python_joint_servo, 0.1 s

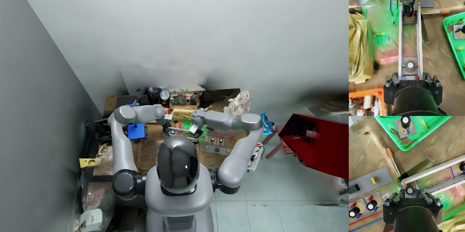R joints 7 56 -79 85 -12 -2 -61, 448 -163 38, 0 1 -100, 61 79 0, 28. L joints 161 77 -71 -63 -55 9 39, 502 31 26, -7 -25 -96, -96 27 0, 65. Camera -193 9 1502, 49 -1 -87, -6 -100 -2
right.servo_j([0.114, 0.984, -1.384, 1.477, -0.214, -0.038, -1.068])
right.gripper.move(0.028)
left.servo_j([2.818, 1.346, -1.235, -1.102, -0.966, 0.158, 0.682])
left.gripper.move(0.065)

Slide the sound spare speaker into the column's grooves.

right.servo_j([0.110, 1.012, -1.378, 1.461, -0.208, -0.050, -1.073])
right.gripper.move(0.000)
left.gripper.move(0.024)
